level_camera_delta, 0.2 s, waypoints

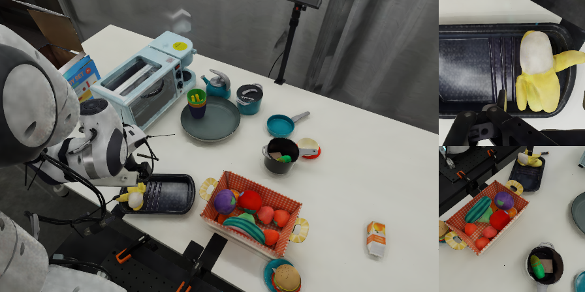R -281 771 435, 0 100 0, -100 0 3, 85. Camera 871, 0 80 60, 100 0 0

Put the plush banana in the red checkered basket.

R501535504500500500499
